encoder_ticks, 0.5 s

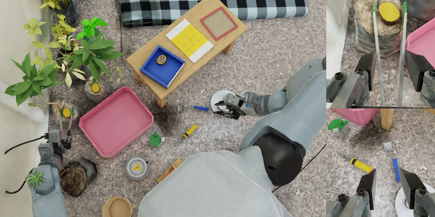R joints -107 -10 -11 112 55 30 12, 203 -353 190, 52 37 -77, 58 -82 -1, 32. L joints 52 -55 -1 -81 -21 30 21, 541 166 137, 54 -42 -72, -61 -79 0, 36. Camera 96 18 1436, 19 -16 -97, -65 -76 0
833,1930,1923,3317,2676,2387,2190,32,2642,1420,2034,1121,1813,2387,2289,36

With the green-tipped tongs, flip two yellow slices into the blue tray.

833,1930,1923,3317,2676,2387,2190,32,2644,1420,2033,1121,1814,2381,2286,20
